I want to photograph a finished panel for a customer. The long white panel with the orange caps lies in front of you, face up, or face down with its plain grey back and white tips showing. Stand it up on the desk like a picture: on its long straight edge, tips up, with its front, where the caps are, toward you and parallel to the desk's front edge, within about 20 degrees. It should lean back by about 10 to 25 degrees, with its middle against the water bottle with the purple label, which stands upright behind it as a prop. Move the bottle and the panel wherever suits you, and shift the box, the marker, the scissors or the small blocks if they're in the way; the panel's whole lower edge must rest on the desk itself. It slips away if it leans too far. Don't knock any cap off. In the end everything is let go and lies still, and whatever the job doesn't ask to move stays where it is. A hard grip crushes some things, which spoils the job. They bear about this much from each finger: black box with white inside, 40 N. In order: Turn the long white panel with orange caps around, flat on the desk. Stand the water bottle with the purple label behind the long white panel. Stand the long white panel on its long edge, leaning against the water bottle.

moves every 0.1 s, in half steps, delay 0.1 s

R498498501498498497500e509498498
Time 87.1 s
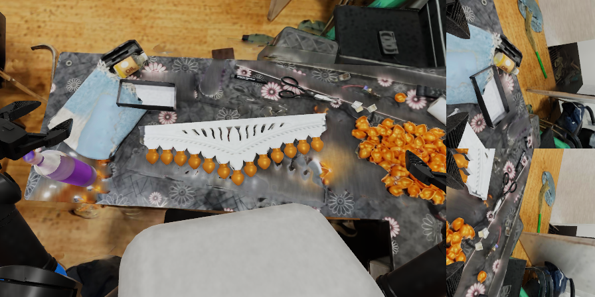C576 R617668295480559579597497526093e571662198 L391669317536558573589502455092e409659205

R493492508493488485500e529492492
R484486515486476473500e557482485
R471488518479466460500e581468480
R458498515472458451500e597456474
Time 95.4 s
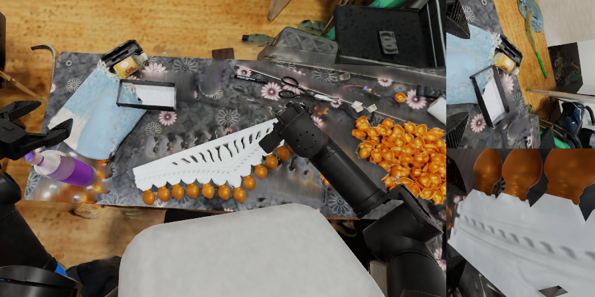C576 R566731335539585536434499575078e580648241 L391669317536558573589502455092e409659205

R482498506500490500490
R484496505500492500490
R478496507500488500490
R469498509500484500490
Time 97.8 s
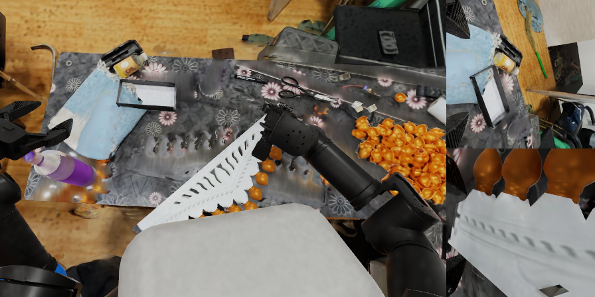C576 R546730340525585547412499547078e579646245 L391669317536558573589502455092e409659205

R492500503
R495500504500496500490
R497500502
hold
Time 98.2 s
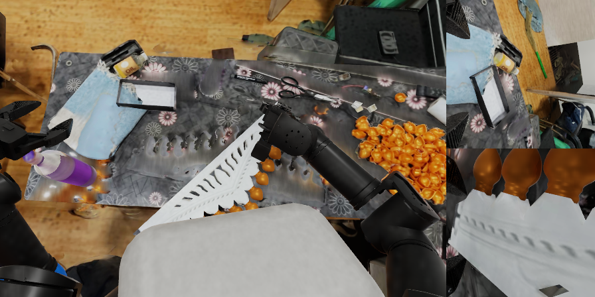C576 R545730341523585548411499545078e578646246 L391669317536558573589502455092e409659205

hold
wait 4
R491498505502494499490
R478498507500486500490
R475500507499484498490
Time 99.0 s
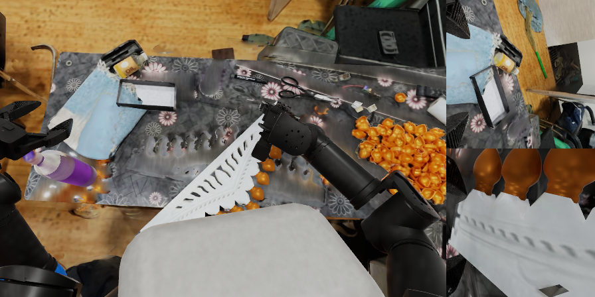C576 R543730342521585549408499540078e578645247 L391669317536558573589502455092e409659205

R475500507499484498490
R471500508500484500490
R471500508502482499490
R471500508502482499490
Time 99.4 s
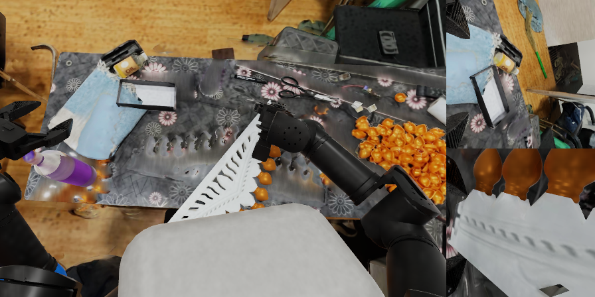C576 R537730344515584551404499529078e578644249 L391669317536558573589502455092e409659205

R478500505500486500490
R478500507499486498490
R473500508500484500490
R470500511502482499490
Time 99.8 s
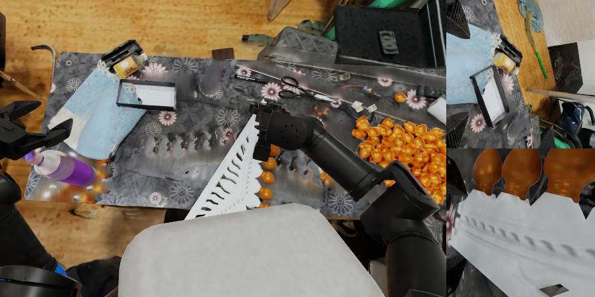C576 R532730345509585553402499519078e577642251 L391669317536558573589502455092e409659205

R472502509500482500490
R478500507499486498490
R478498507500488497490
R473500508502484499490
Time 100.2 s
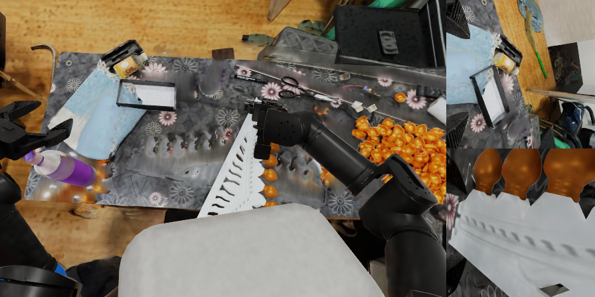C576 R527730347504584553400499509077e575640254 L391669317536558573589502455092e409659205

R471502508500482500490
R476502509499482498490
R481500508499486498490
R481500508502486499490
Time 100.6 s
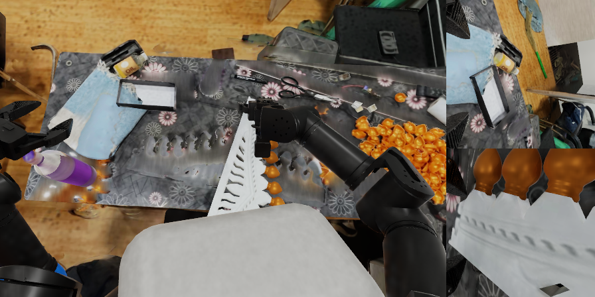C576 R522730348498585553400499498077e573639256 L391669317536558573589502455092e409659205

R476500509502484499490
R472500507499482498490
R472500509499482498490
R482500506502488499490
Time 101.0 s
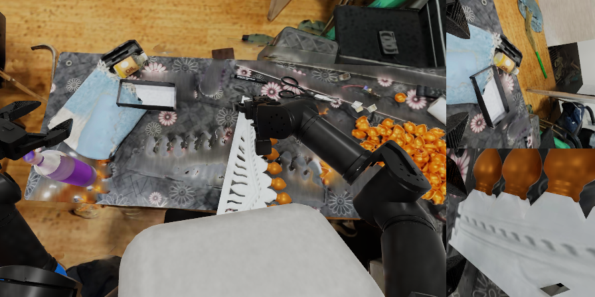C576 R516730350491585552401499484077e571637259 L391669317536558573589502455092e409659205

R481500505502488499490
R476502501502484499490
R471500502502480499490
R471502502499480498490
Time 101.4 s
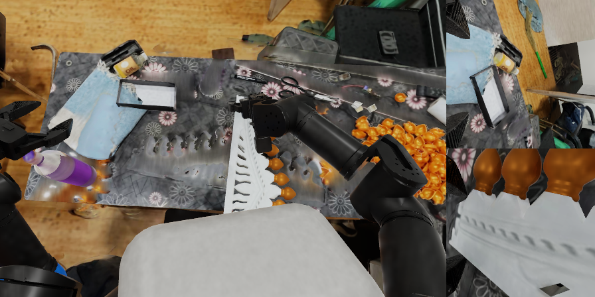C576 R511730350485584552404499474077e569635261 L391669317536558573589502455092e409659205

R484500502499488498490
R482500499502488499490
R476502496502484499490
R469500494499482498490
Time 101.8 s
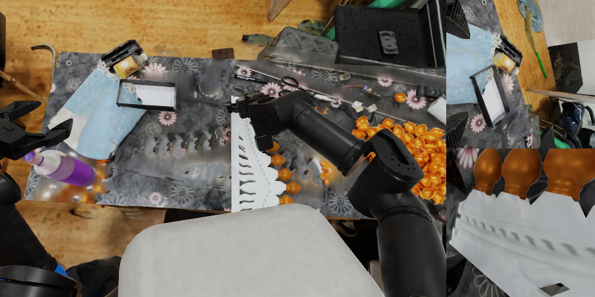C576 R507730350480584550407499464077e567633263 L391669317536558573589502455092e409659205

R471500492499482498490
R479500496502488499490
R479502493502488499490
R476502489500484500490
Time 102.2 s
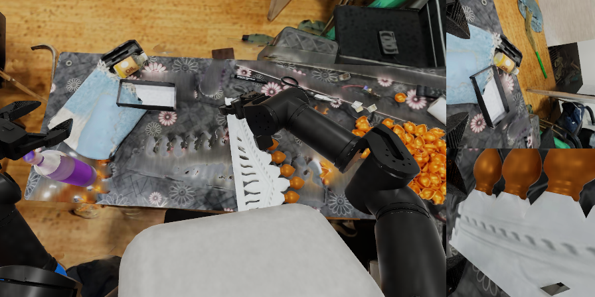C576 R502730349475584548410499456077e565632264 L391669317536558573589502455092e409659205

R473500485500484500490
R473500485502484499490
R470500485500484497490
R473500485500484497490
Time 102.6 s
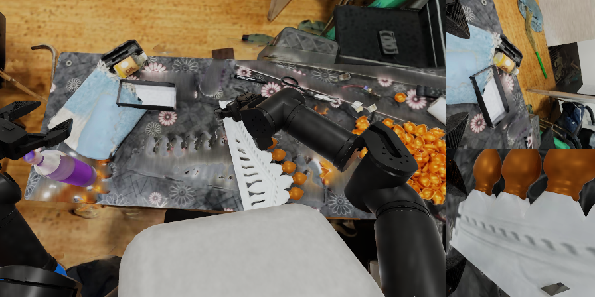C576 R496730346470584544416499445077e564631265 L391669317536558573589502455092e409659205

R476500483500484500490
R478502482500486500490
R478502482502486499490
R475500481502484499490
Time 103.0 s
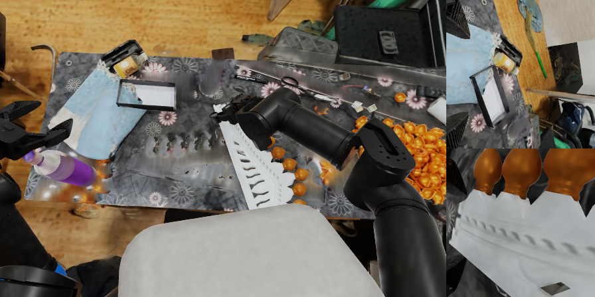C576 R492730343466584541422499438077e563630266 L391669317536558573589502455092e409659205

R480502485500488500490
R482502486500490500490
R478500482502488499490
R474500477502486499490
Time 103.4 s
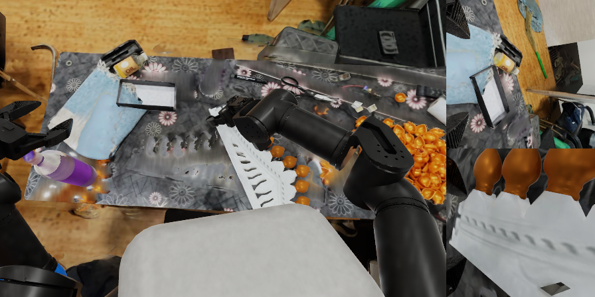C576 R488730340462584538428499431077e563630266 L391669317536558573589502455092e409659205

R476502476500484500490
R477502477499484498490
R481500482500488497490
R480500480502488499490
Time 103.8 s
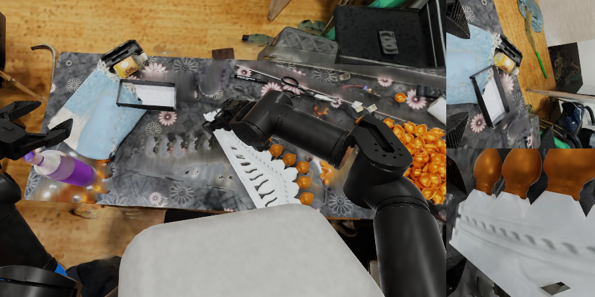C576 R483730336459585534435499424077e562629267 L391669317536558573589502455092e409659205

R480502478500486500490
R481502476500486500490
R480500478502486499490
R477502475500486500490
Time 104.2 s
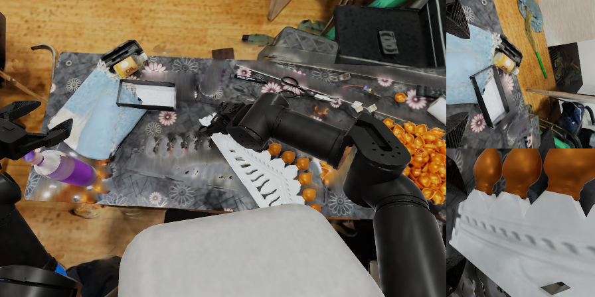C576 R479730331456585530442499418077e562629267 L391669317536558573589502455092e409659205

R481500479500488500490
R483500478500486500490
R480500475500486500490
R477500475502486499490
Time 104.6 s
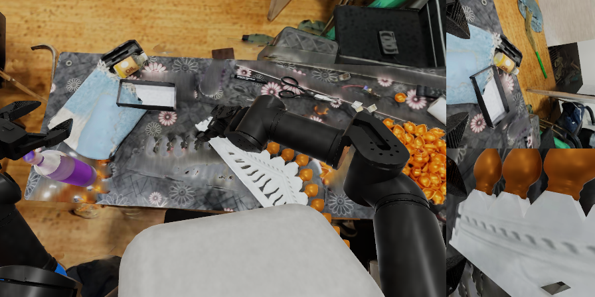C576 R477730328454585526449499414077e562628268 L391669317536558573589502455092e409659205

R476502473500484500490
R479502473500484500490
R485500478502488499490
R482500474500488500490
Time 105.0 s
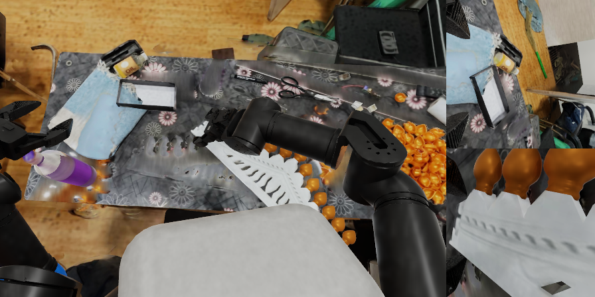C576 R473730323451585522458499409077e561628268 L391669317536558573589502455092e409659205

R482502474500486500490
R482502474500486500490
R479502470500486500490
R482502471500486500490
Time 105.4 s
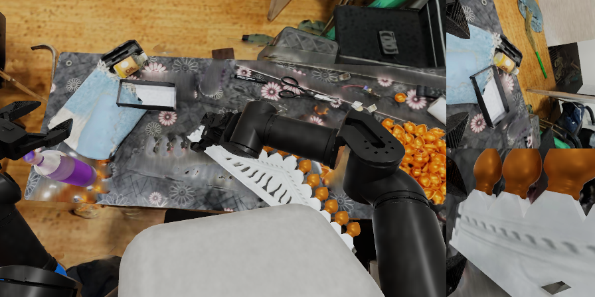C576 R469730318449585517467499406077e560627269 L391669317536558573589502455092e409659205

R482500471500486500490
R483500472502486499490
R482502471500486500490e498510494
R482502471500486500490e498512494
